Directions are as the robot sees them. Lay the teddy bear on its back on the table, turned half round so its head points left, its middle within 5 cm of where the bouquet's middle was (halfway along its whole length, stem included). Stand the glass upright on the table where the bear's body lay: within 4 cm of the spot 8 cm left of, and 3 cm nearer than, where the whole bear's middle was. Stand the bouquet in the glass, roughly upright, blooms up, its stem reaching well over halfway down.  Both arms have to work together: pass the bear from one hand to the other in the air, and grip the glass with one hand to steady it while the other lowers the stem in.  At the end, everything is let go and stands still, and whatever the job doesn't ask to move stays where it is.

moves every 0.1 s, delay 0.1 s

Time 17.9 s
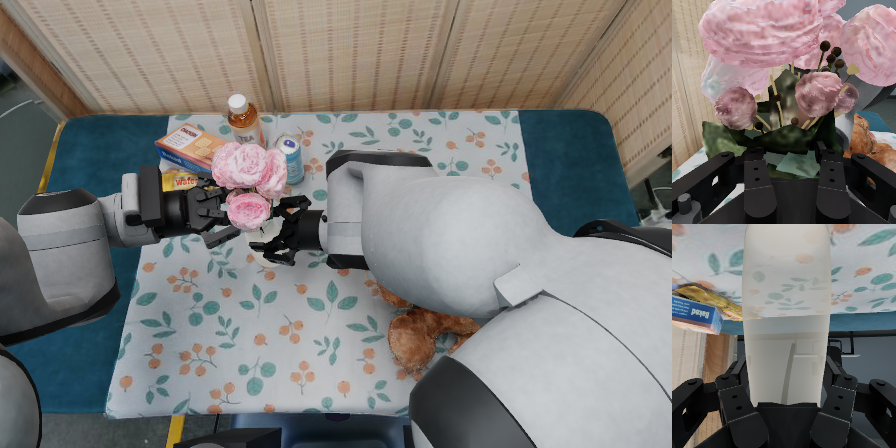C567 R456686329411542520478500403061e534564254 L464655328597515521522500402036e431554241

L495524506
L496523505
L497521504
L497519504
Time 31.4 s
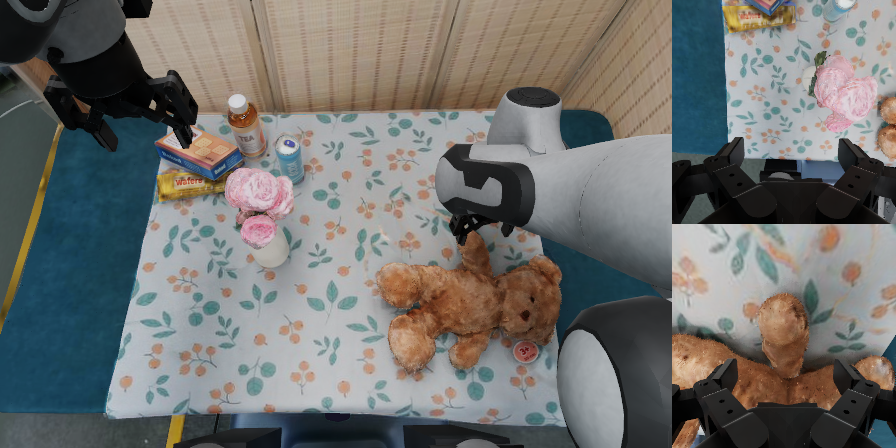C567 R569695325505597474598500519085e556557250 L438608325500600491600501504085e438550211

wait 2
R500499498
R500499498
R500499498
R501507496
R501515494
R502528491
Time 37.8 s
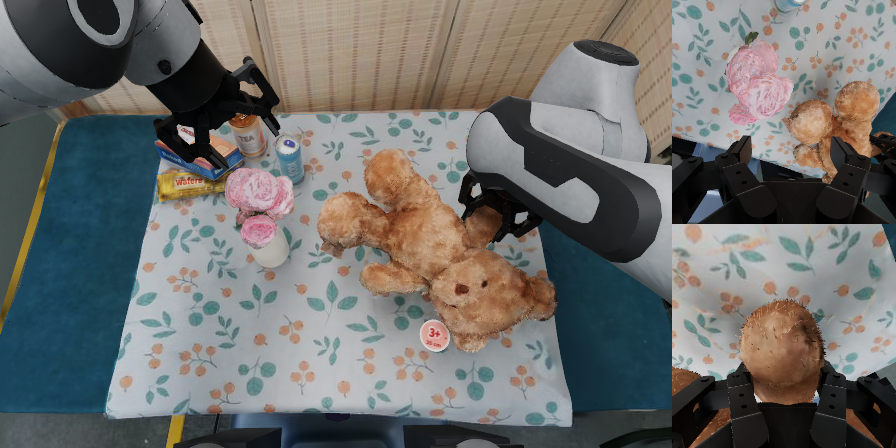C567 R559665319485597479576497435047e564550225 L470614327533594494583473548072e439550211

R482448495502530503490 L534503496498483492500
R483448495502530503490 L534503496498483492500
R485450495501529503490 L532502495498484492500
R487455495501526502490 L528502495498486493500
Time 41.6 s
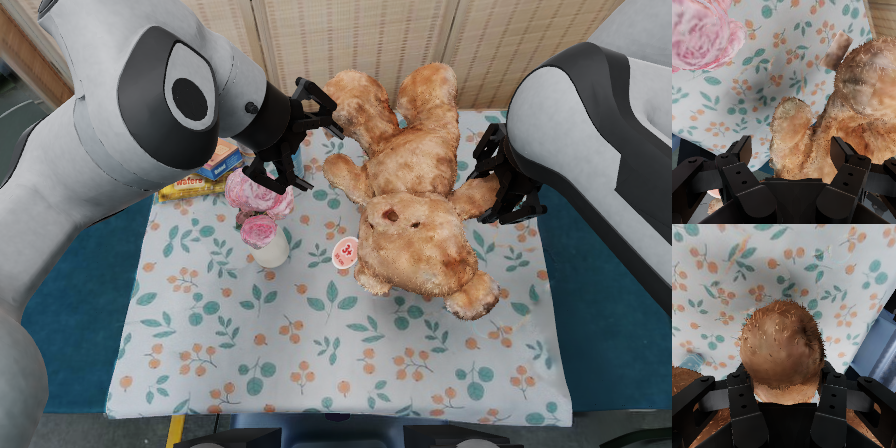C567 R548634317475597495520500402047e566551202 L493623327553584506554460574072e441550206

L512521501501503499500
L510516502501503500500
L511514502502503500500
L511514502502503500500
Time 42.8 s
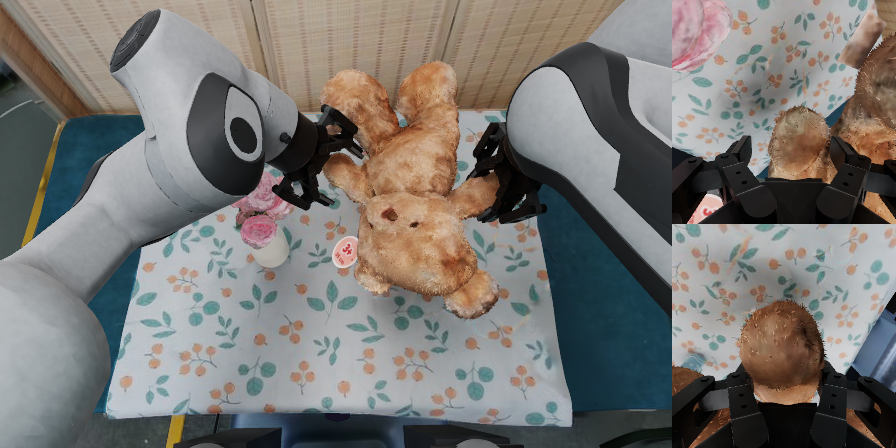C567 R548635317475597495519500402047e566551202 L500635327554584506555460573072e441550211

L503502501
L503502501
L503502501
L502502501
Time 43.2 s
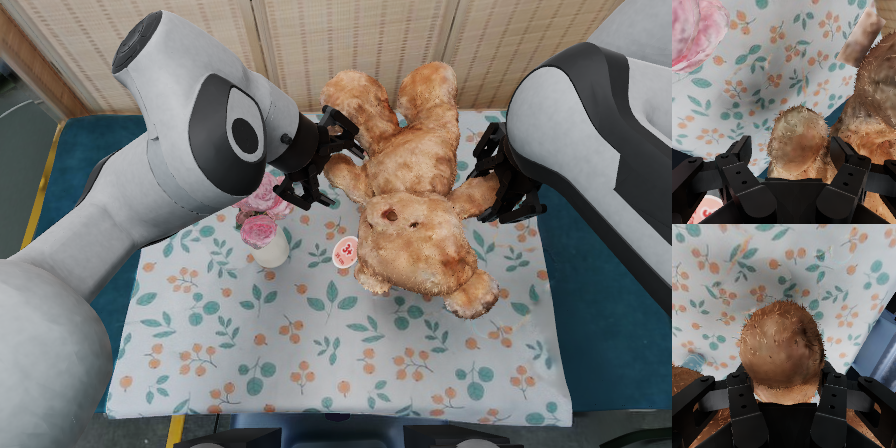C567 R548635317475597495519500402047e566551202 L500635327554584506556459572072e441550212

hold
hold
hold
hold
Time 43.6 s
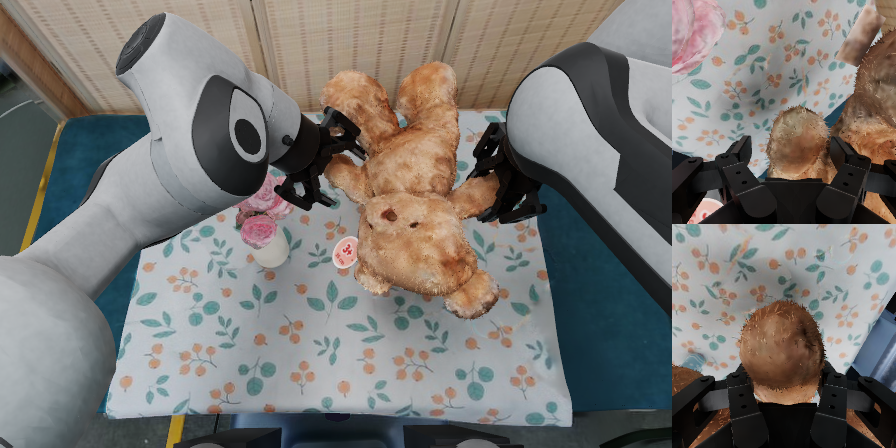C567 R548635317475597495519500402047e566551202 L501636327554584506556459572072e441550212

hold
L500499500500500500460
L500499500500500500460
L500499500499500500460
L501499499499500500460
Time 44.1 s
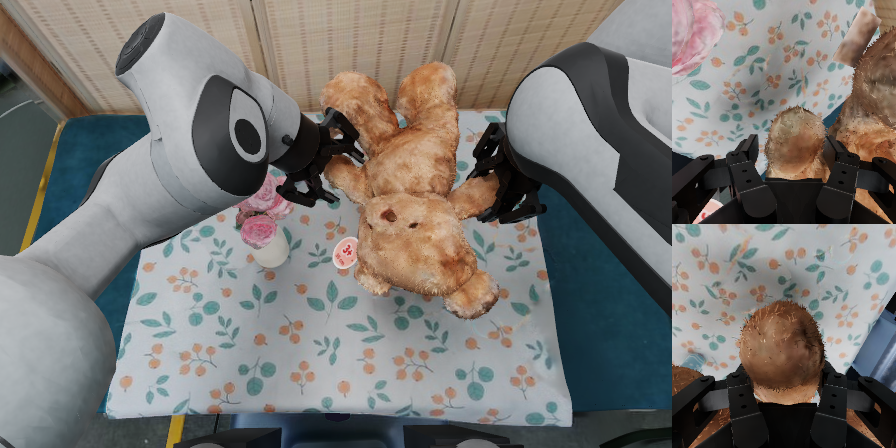C567 R548635317475597495519500402047e566551202 L501636328554584506556458572055e441550212

L501499499499500500460
L500500498499500500460
L501500498499500500463
L501500498499500500463
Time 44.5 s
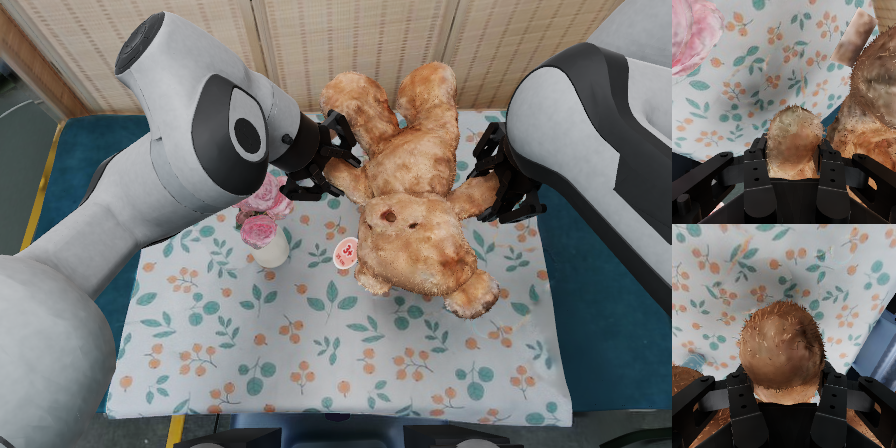C567 R548635317475597495519500402047e566551202 L501636328554584506556458572037e441550212

L501500498499500500463
hold
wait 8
R500499500500500500538
R500499500500500500538
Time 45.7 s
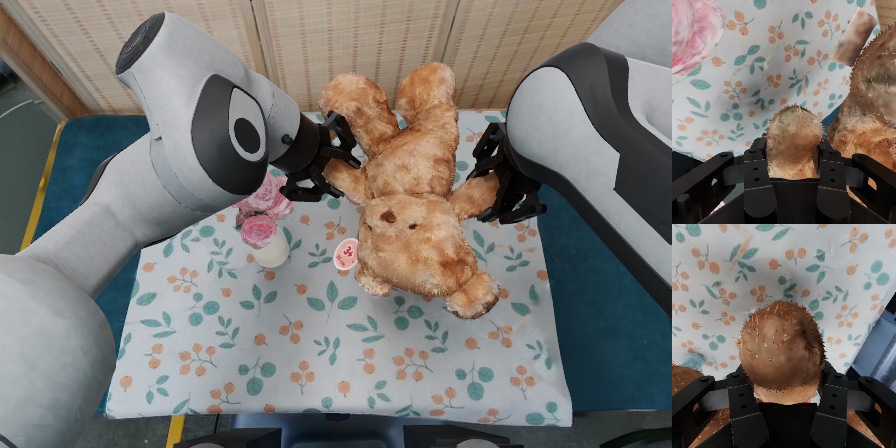C567 R548635317475597495520500402047e566551202 L501636328554584506556459572037e441550212

R500499500500500500538
R500499500500500500531
R500500499499500500522 L498498503
R501501499499500500513 L496498504
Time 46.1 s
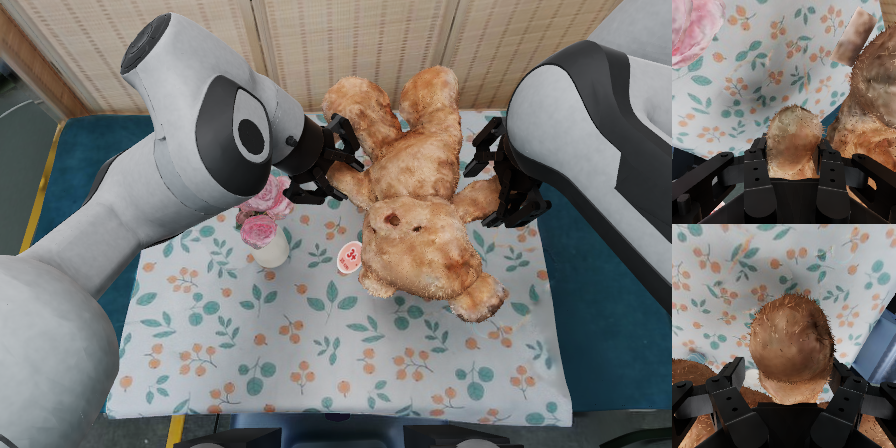C567 R548634318475597496520501402077e566551202 L502636326554584504556460572037e442550212

R501502498 L495498505
R501503498 L495498505
R501503498 L495498504
R501502498 L496499504
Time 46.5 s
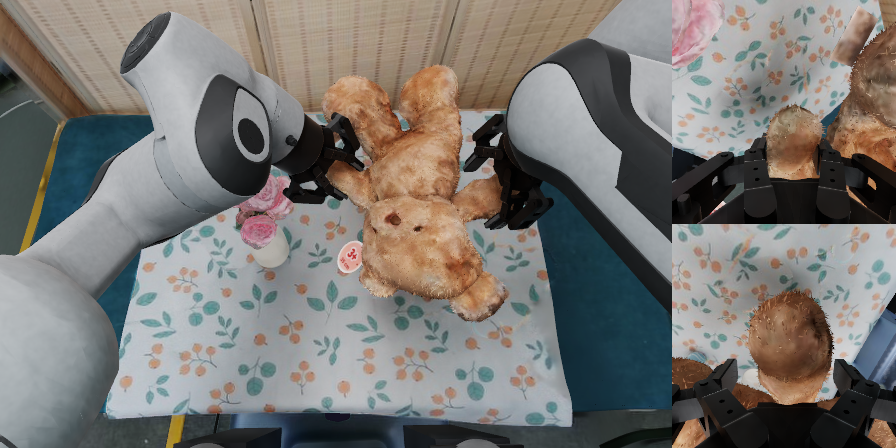C567 R548634318474597495520501402085e566551202 L502636327554584505556460572036e442550212

R501502499 L497500502
R502502500 L498500501
R502502500
R502502500
R510499502 L488501498
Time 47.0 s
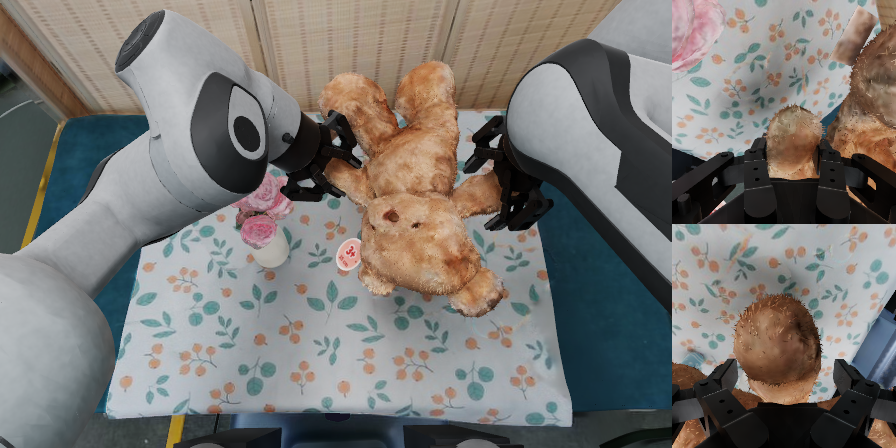C567 R548634317474597495520500402085e567551202 L501635328555584505556459572036e441550212

R518496504 L477501495
R524494505500501501500 L463497493500503500490
R527493507501501502500 L454494489500506500490
R528494509501500503500 L449491487499508500490
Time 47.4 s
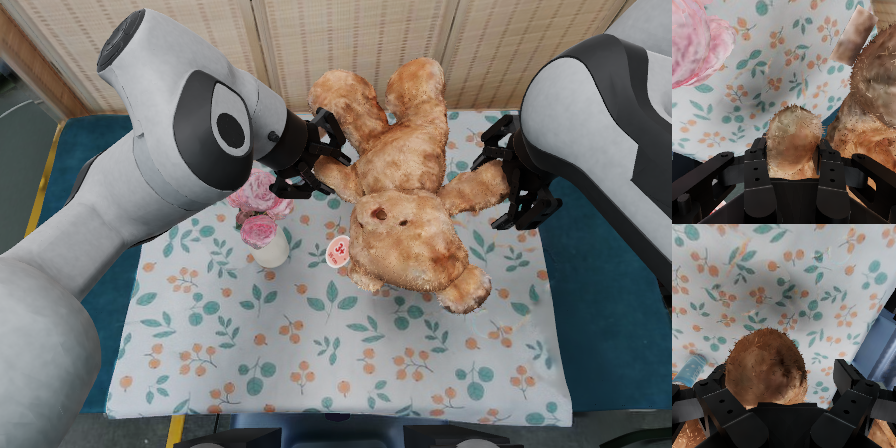C567 R551634318473596495517500402085e567551203 L495635328555583506556458572036e441550211

R520496507 L462493487499506500490
R503502505500500506500 L466488489499509501490
R486508504500501508500 L468484490499513501490
R476514503500502511500 L464478492498517501490
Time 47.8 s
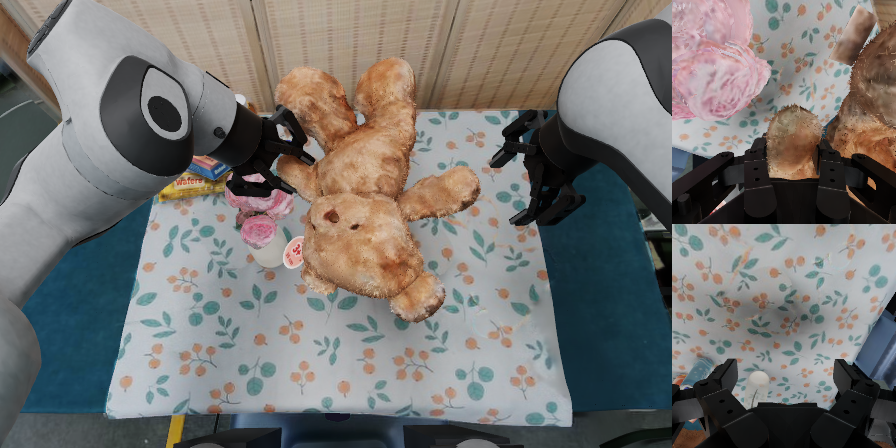C567 R556633319469595496515500401085e568551203 L482632327555584503560458568036e439550209

R480513502501502508500 L472481496498514500490
R476517502502503509500 L469480498498515500490
R471519502503504511500 L467482499498518500490
R471519502504504511500 L470485499498518500490
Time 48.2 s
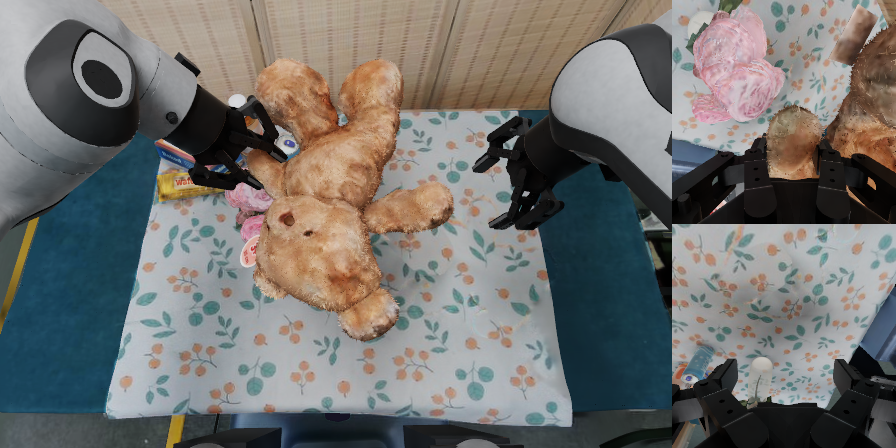C567 R549637319460591495511499401085e567551205 L473625325554584497569458559036e438550210

R467522501504505513500 L466487501498521499490
R465525501504506514500 L465489502497524500490
R472520501504505512500 L473493501497520500490
R470522501504505512500 L474495502497521500490
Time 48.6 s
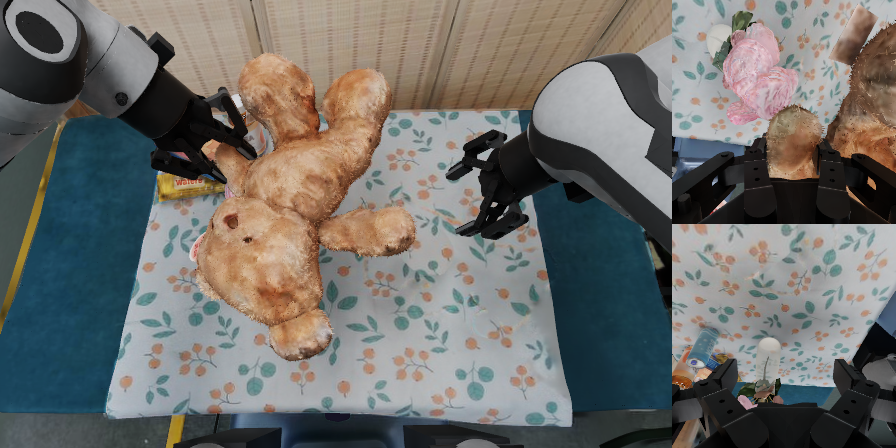C567 R539642318447585498504501400085e568551206 L462621325552585487579458544036e436550214

R467523502504506513500 L474497501497522500490
R473519502504505511500 L479498500497519500490
R471522501503505511500 L477499501497520500490
R469524501503506513500 L475500500497522500490
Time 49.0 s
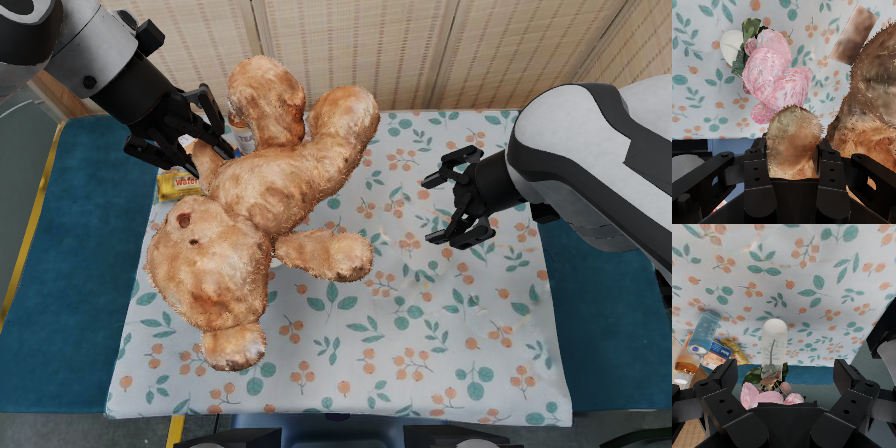C567 R530648318437577503498501400085e569551207 L455619325547585478587459529036e434550221

R474520502504505510500 L480500499497519500490
R472523501503506511500 L478501500497520500490
R469525501503506511500 L476501499497522500490
R474520502503505510500 L480500499497519500490
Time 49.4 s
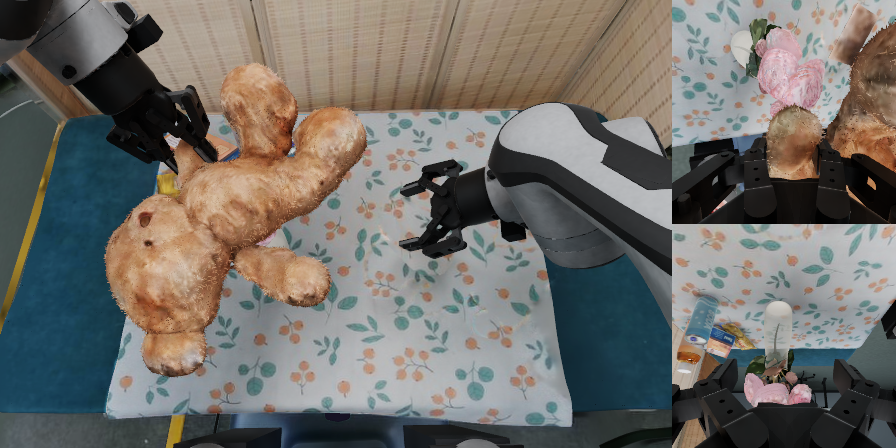C567 R521653318427568507491501400085e568550211 L449619325542586470591460513036e433550226

R472524502503505509500 L478500499497520500490
R469525503504506510500 L477500499497521500490
R472523503504505509500 L479500498497519500490
R469526503503504508500 L477500499497520500490
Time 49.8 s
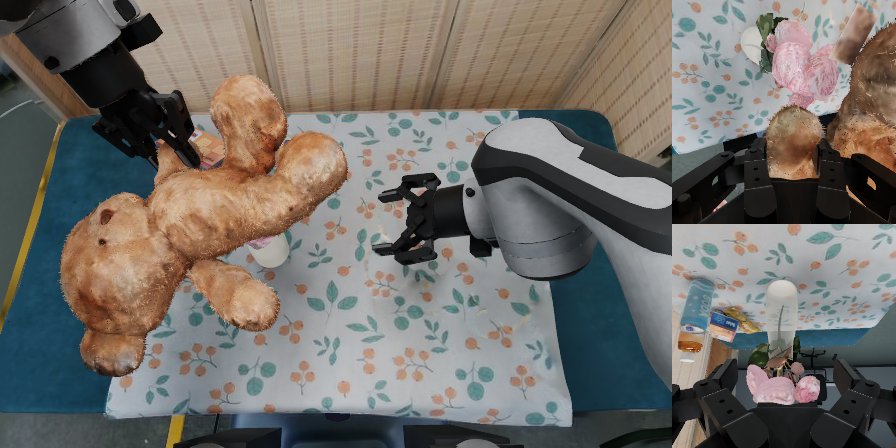C567 R511658318419557513484500401085e567550217 L442620324535586463592461495036e432551231

R467528504503504508500 L476500498497521500490
R470524505503504507500 L478500498497519500490
R467526505503502507500 L477500498497520500490
R464526506503501507500 L476500498497521500490
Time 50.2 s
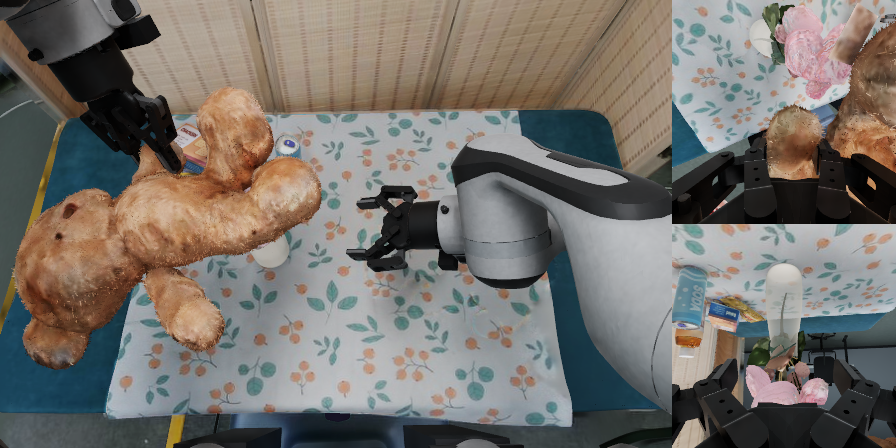C567 R501664319415549518479499402085e562550225 L436620324526587458590462479036e432552235

R466521507503501506500 L478500498497519500490
R463522510503500505500 L477500498497520500490
R462521512503499504500 L478500498496519500490
R463519512503498504500 L479500498496519501490
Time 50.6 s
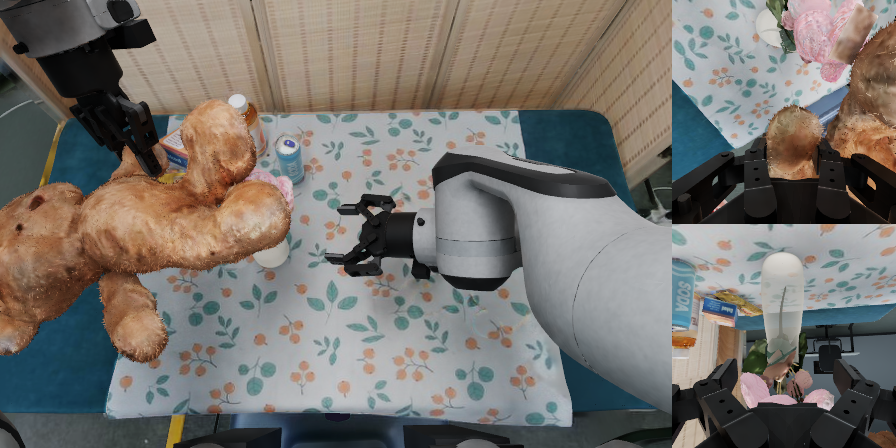C567 R492670320412542521476498403085e556551233 L430620324518587455585463462036e431553237

R473516510503498502500 L486500498496514500490
R477514509503498502500 L488500498496512500490
R480512509503499502500 L490500498497511500490
R481510508503499502500 L490500498497510501490
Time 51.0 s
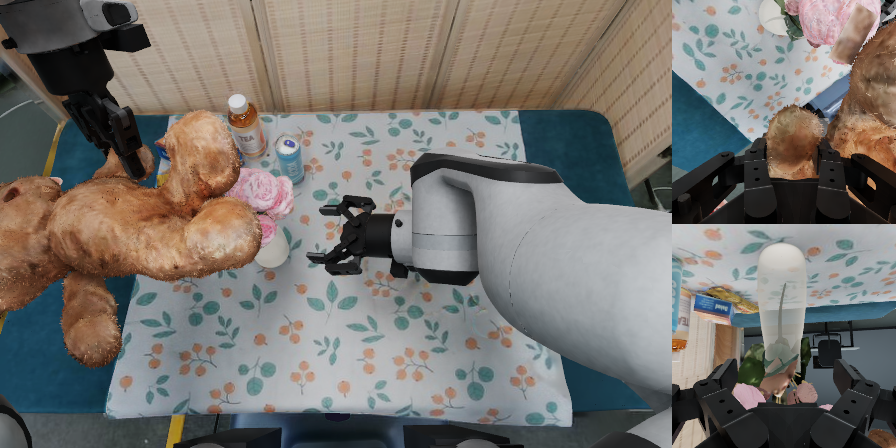C567 R484674322410539521476497403085e550554240 L425620323511587453579463452036e431553238

R481509506503499501500 L491500498497509501490
R483508505503498501500 L493500498496508501490
R484507504503498501500 L494500498496508500490
R486506504503498501500 L495500498496508500490
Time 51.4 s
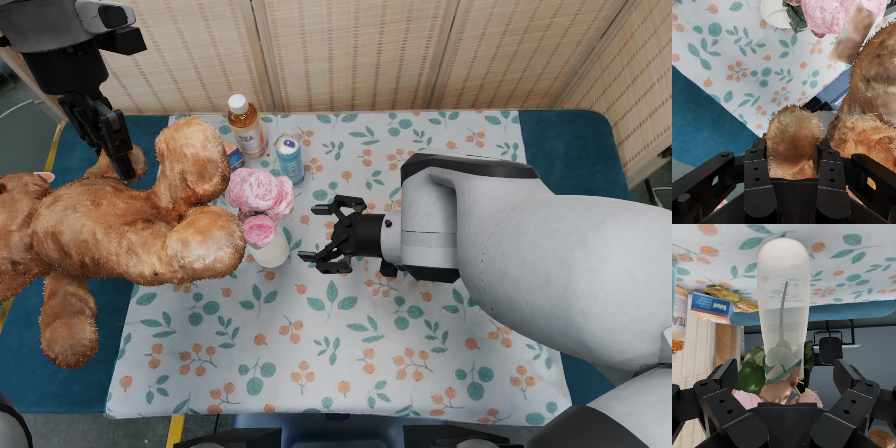C567 R480676323410538521476497403085e547555243 L422620323508587452576464446036e431553239

R487506504503499501500 L495500498496507501490
R486506504503499501500 L495500498496507501490
R489505503503499501500 L497500498496506501490
R491504502503498501500 L499500498497504501490
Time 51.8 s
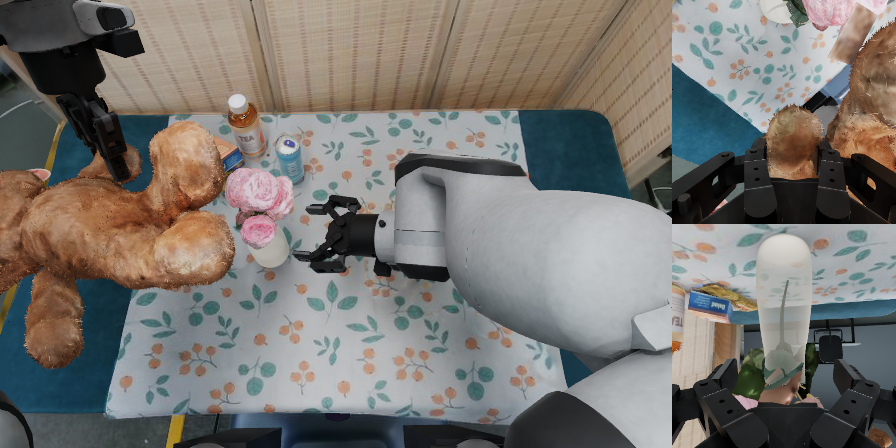C567 R478677324410537521476498403085e546556245 L420620323505587452573464442036e431553239

R494503502503499500500 L500500498497503501490
R495502502 L501500498497503500490
R495501502 L501500498497503500490
R495500501 L501500499497502500490
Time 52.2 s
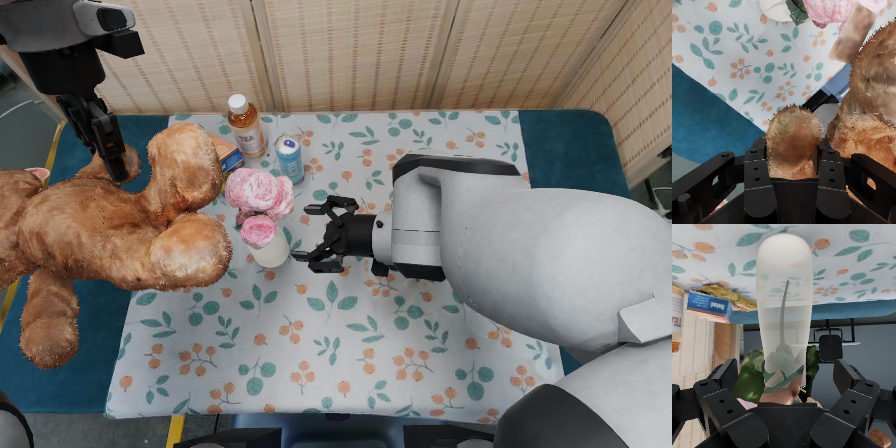C567 R477678324409536521476498403085e545557246 L420620323504587451572464441036e431553239

R496501501 L500500500497501501490
R497501500
R498501500
hold
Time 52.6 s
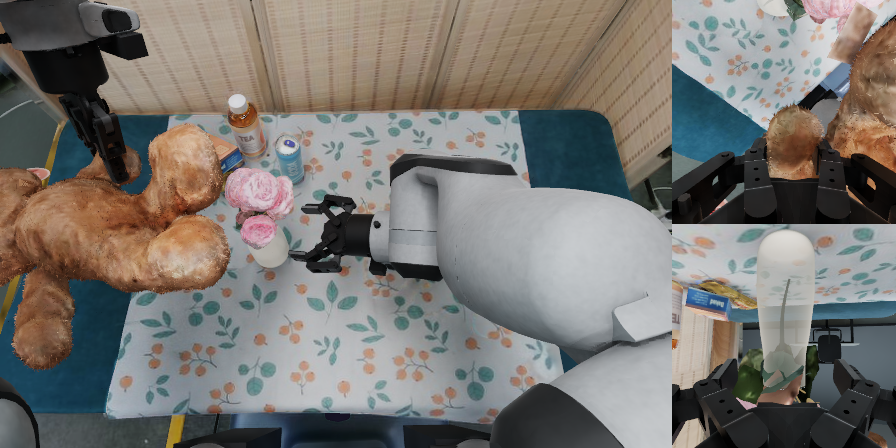C567 R476678324409536521477500403085e544557246 L420620323503586449572463441036e431554240

hold
hold
hold
hold
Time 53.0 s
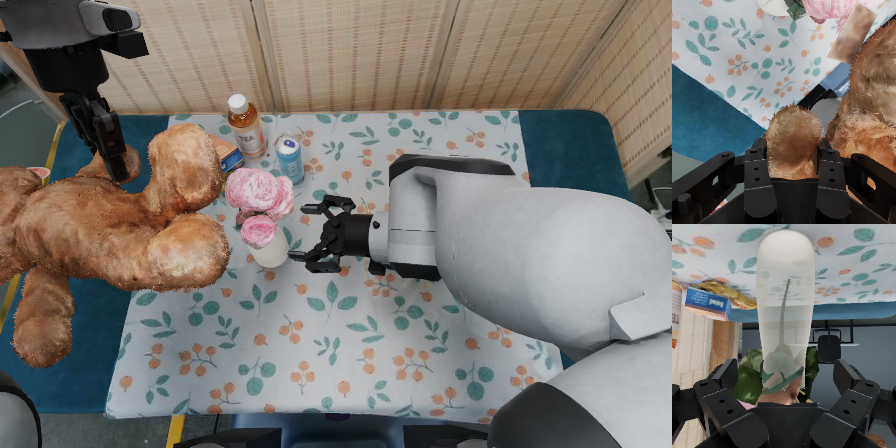C567 R475678324409536521477500403085e544557247 L420620323503586449572462441036e431554241

hold
R493503502
R486506503
R474511505
R468515506
R467517506
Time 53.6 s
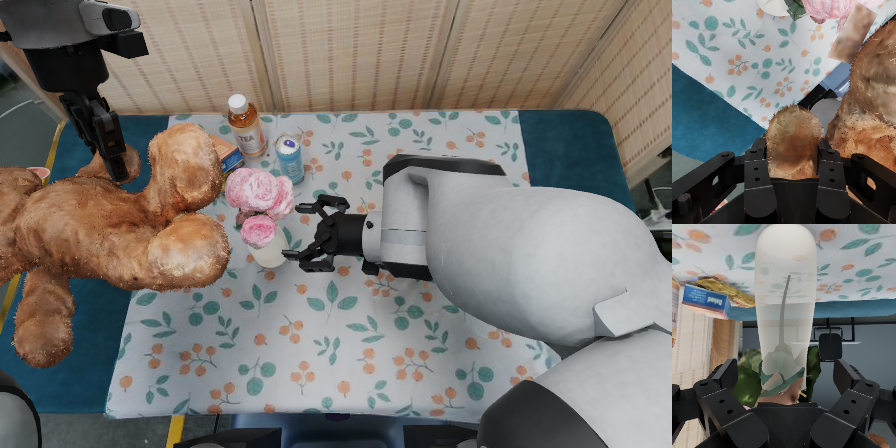C567 R471679325409535522477500403085e542558248 L420620323503586449572462441036e431554241

R477515506
R482514507
R486511507
R487510507
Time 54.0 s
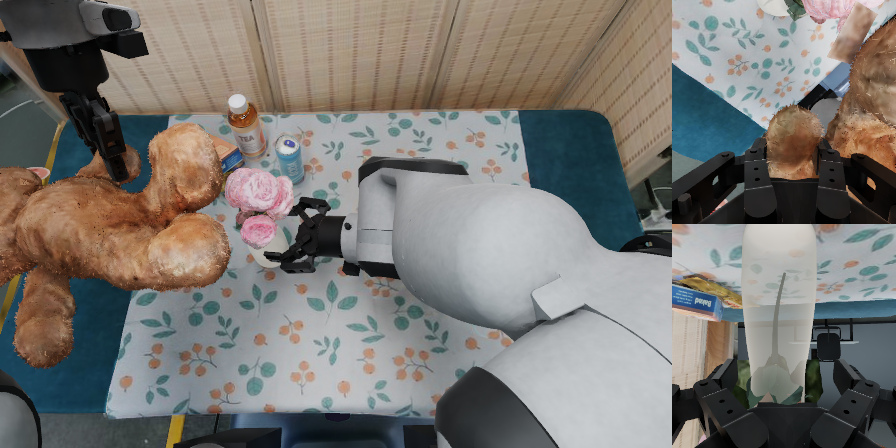C567 R463682325409535521478500403085e537561251 L420620323503586449572462441036e431554241

R488509506
R489508505
R491507505
R491506505
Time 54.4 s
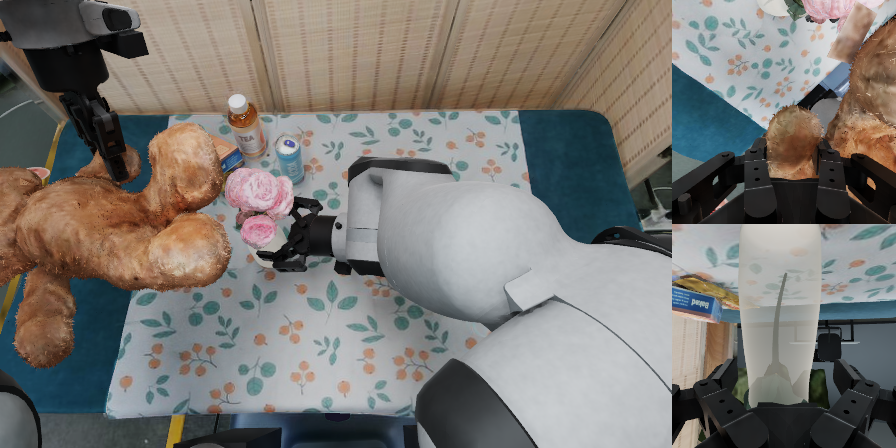C567 R459684326409535521477500403085e535563253 L420620323503586449572462441036e431554241

R492506504
R493506504
R495505503
R498504503
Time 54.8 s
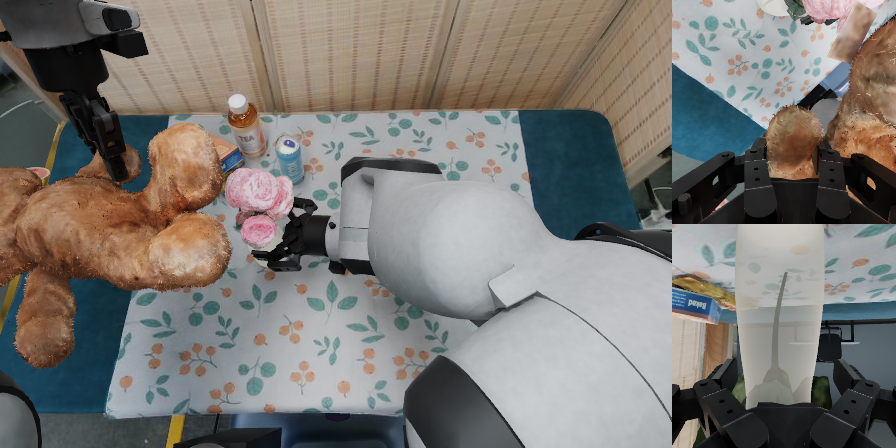C567 R457685327409535521477500403085e533564254 L420619323503586449572463441036e431554241

R500503503
R501502502
R501501502
R501501502
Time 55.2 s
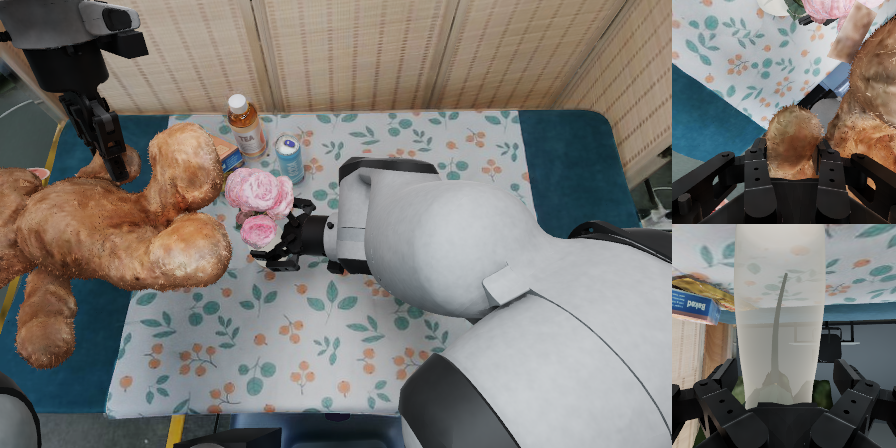C567 R456686327409535521477500403085e533564254 L420619323503586449572463441036e431554241

hold
hold
hold
hold
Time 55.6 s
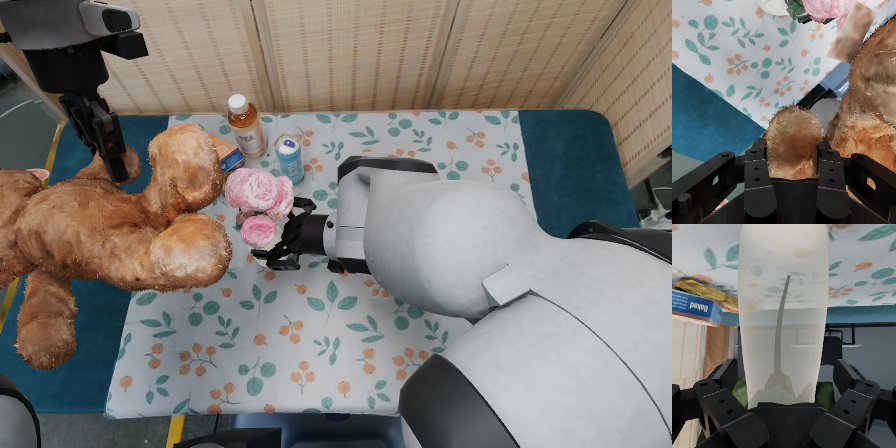C567 R457686328409536521477500403085e533564254 L420620323503586449572463442035e431554241

hold
hold
R500500500500500501460
R500500500500500501460
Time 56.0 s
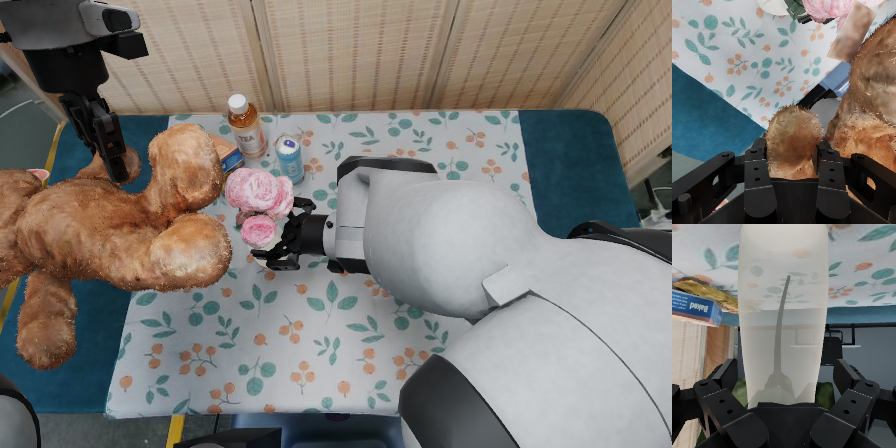C567 R457686328409536521477500403084e533564254 L420619323503586449572463442035e431554241

R500500500500499501460
R500500499500499500460
R500500499500499500460
R500500499499499500460
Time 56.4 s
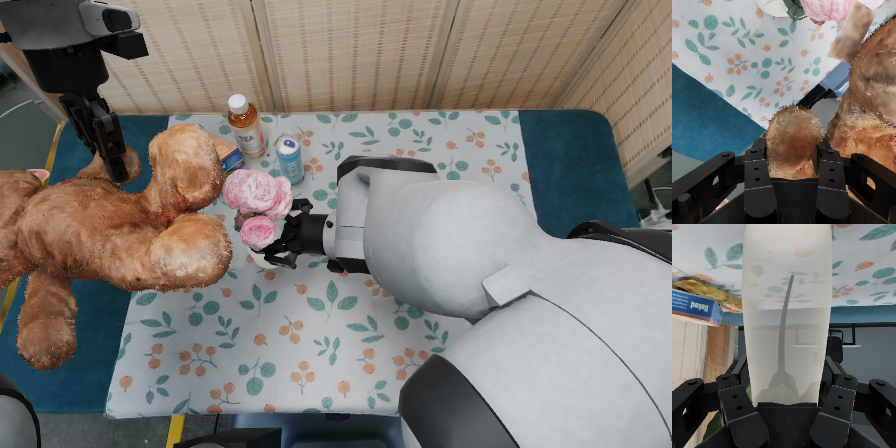C567 R456686328409536522477500403061e533564254 L420619323503586449572463442035e431554241

R500500499499499500460
R500500499499499500460
hold
hold
hold
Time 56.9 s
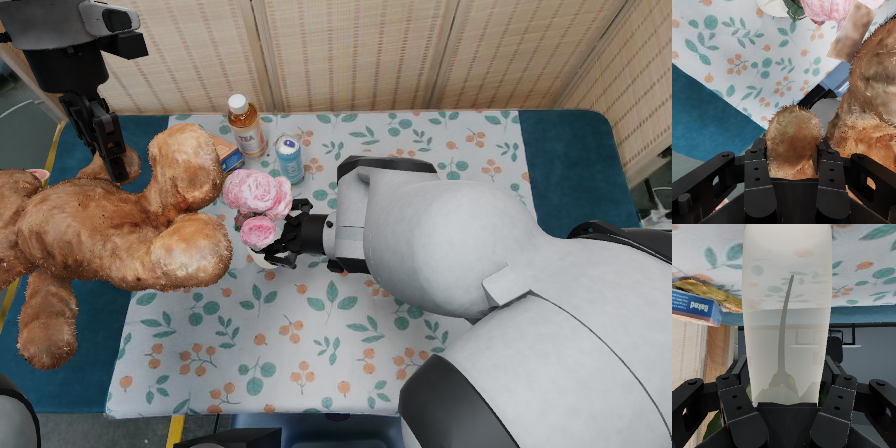C567 R456686328409536522477500403061e533564254 L420619323503586449572463442035e431554241

hold
R508491499
R514481499499498501490
R528479494500498501490 L500508501
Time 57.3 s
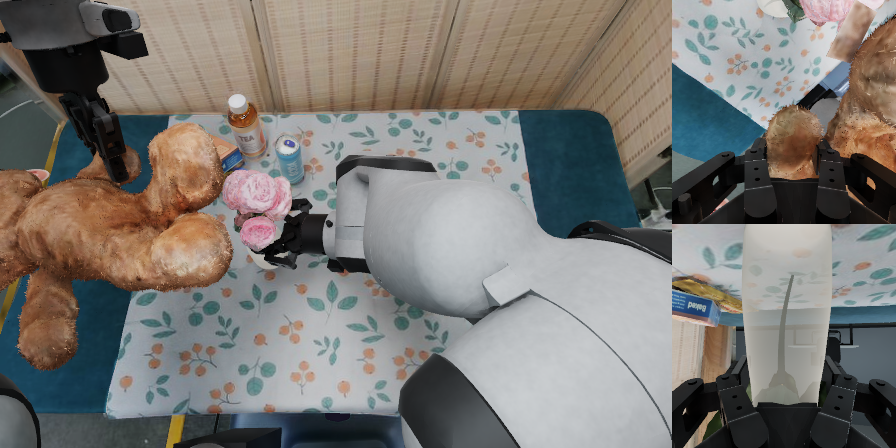C567 R457686328409537520479500402061e533564254 L420619323503586449572463442035e431554241

R539477488500498501490 L500516501
R547475483501498502490 L500523500
R538475483500499503490 L500520499
R538475481501499504490 L500528499500501500490
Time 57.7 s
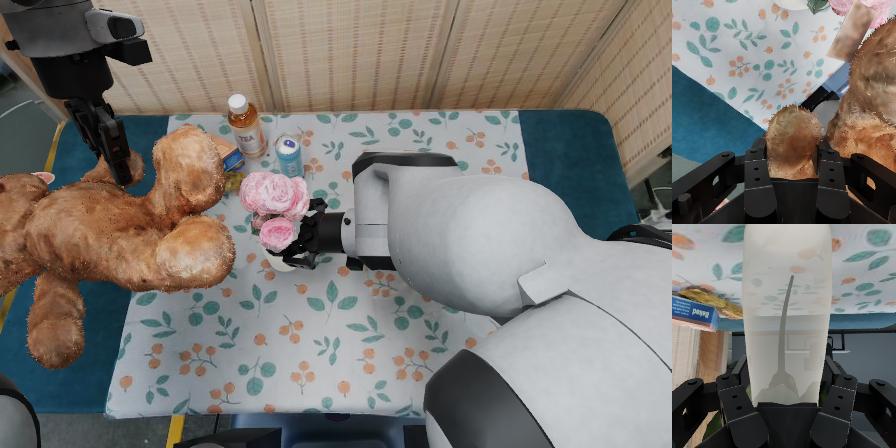C567 R466685326410540516482500402061e537562253 L420623323503586449572463441035e431554241

R537475478501498505490 L500536500
R540476476501497505490 L500544500
R533477480502498505490 L500537499
R535477481502499505490 L500539499499502500490
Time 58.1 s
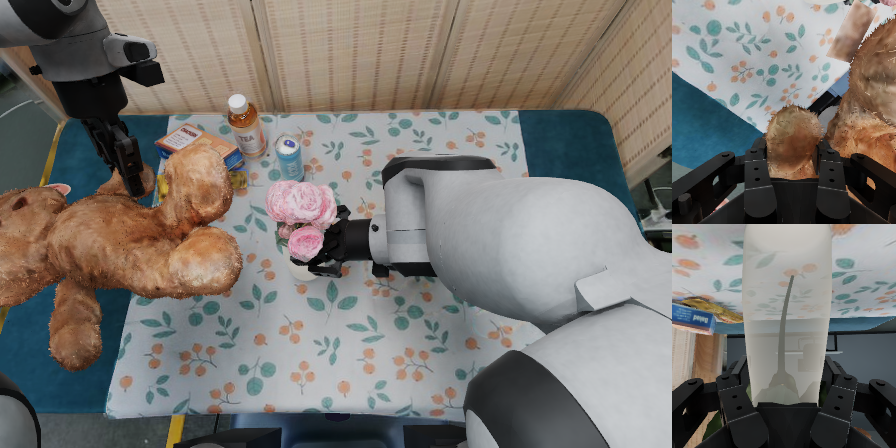C567 R478685320409540512486498401061e543559250 L420633323503586450572463441035e431554241

R536477480503498505490 L499542500
R540477477503497505490 L499547501
R533477482504498505490 L498539501
R534477481504499505490 L498540501
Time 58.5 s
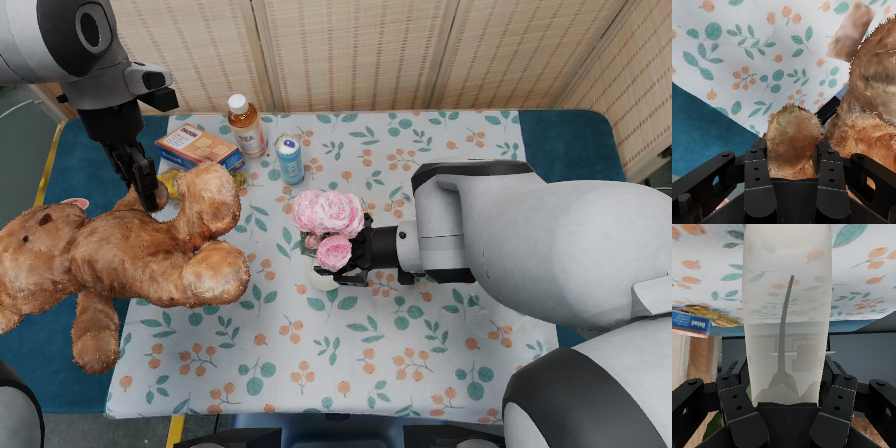C567 R489685315409541509489497401061e548557248 L421645323502586450571463440035e431554242

R535478480504498505490 L498542502
R538478477504497505490 L498546502499502500490
R531479482504499506490 L498538502
R532479482504499506490 L498540502
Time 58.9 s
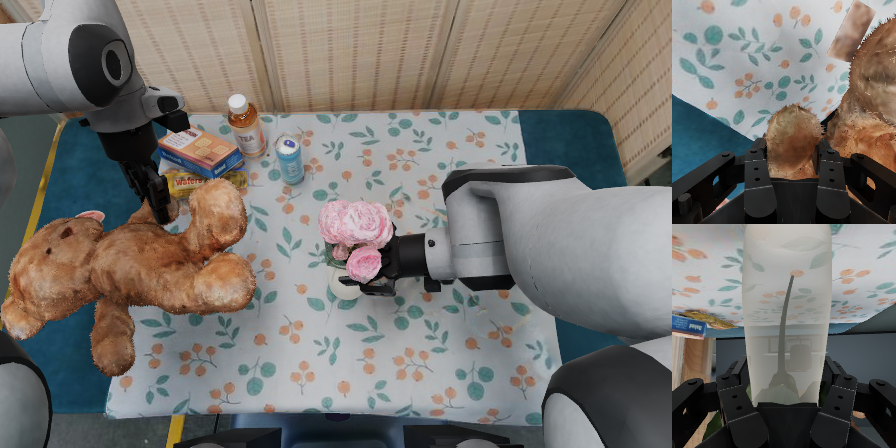C567 R500684310409541505493497400061e553556246 L420657322502586450571463440035e431556245

R533479481504499506490 L498542503
R537480478504498505490 L498547503
R530480483504499505490 L498538502
R531480483504499505490 L498541502499502500490
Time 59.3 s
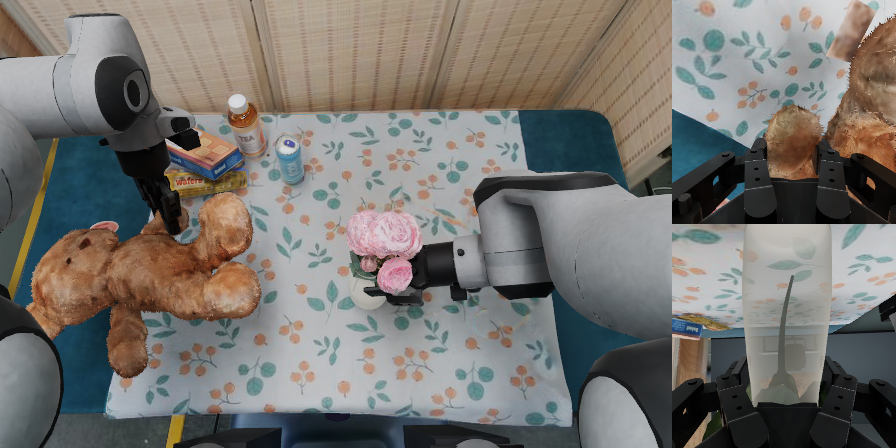C567 R511684305408540503495496400061e557555244 L420668322502586449571463439035e430557249

R532480482505498505490 L498542503
R536480480505497505490 L498547503
R528481484505499505490 L498539502
R529481484504499506490 L498541502498502500490
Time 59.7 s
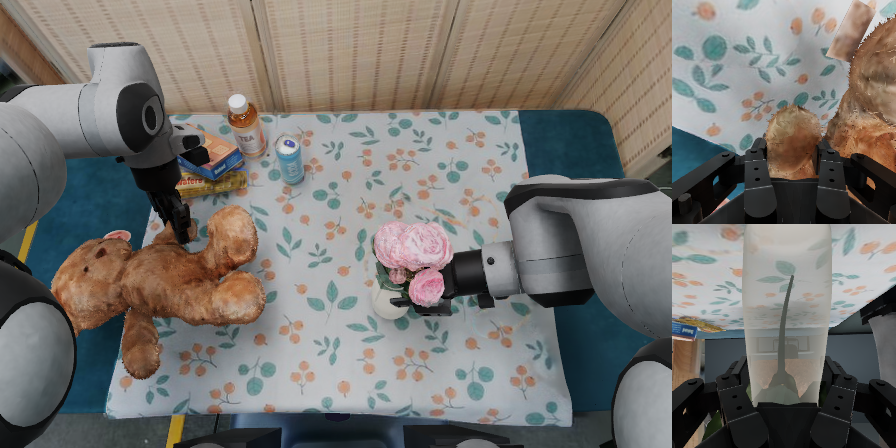C567 R522683299409540499499496400061e561554243 L420680322501586449570463439035e430560254

R530482482504499506490 L498543503
R535482480504498505490 L498548504
R528483485504499505490 L498540503
R525486488505500505490 L498539503
